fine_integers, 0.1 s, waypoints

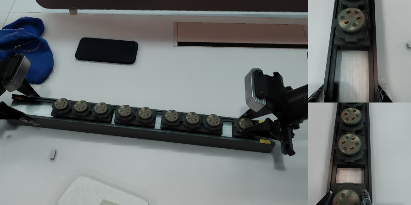R 415 -186 59, 6 70 -71, 99 -10 -2, 33. L 463 259 39, -7 -71 -70, -100 9 1, 54. Camera 80 -13 593, 58 1 -81, 2 -100 0
41523,-18625,5886,-18678,-16709,-7496,3255,46262,25916,3856,16582,-18158,6887,5403

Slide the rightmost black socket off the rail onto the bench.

40655,-25172,6063,-18681,-16710,-7572,1693,46272,25773,3585,16617,-18214,6670,1267
